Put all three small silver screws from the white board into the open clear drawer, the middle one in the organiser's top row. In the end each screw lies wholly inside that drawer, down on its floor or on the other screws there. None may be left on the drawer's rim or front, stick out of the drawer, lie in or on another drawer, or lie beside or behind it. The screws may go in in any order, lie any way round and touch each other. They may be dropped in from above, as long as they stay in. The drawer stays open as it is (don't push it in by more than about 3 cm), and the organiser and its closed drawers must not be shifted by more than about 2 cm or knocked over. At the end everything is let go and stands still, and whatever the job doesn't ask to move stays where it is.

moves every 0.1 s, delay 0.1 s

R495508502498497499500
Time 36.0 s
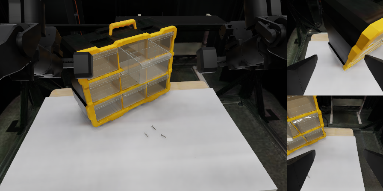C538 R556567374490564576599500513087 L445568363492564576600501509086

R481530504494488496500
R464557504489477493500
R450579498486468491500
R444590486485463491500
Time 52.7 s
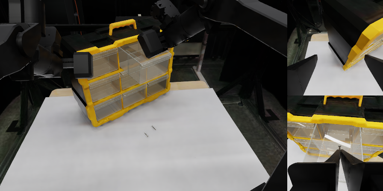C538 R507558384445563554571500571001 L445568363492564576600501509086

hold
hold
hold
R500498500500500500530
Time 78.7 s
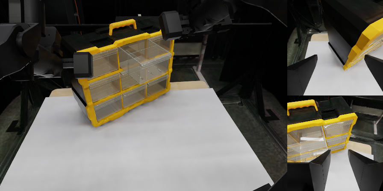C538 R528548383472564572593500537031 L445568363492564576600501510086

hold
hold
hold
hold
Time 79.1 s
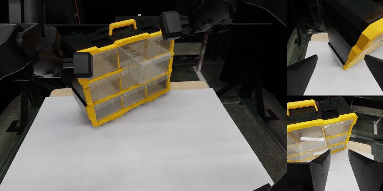C538 R528548383472564572593500537031 L445568363492564576600501510086

done
